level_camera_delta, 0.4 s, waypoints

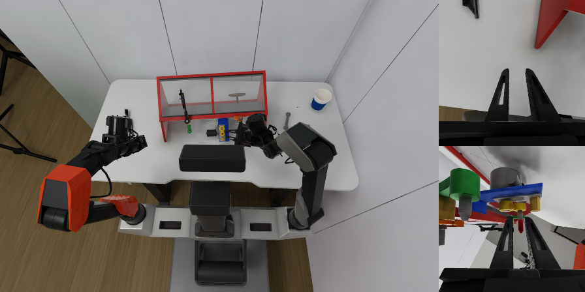R 23 807 504, -71 52 48, -21 49 -85, 15. L -324 768 442, 1 78 62, 97 -17 19, 21. Camera 892, -1 87 48, 100 2 0

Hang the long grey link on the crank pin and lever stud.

R624503477488484450499 L500500500500500500499
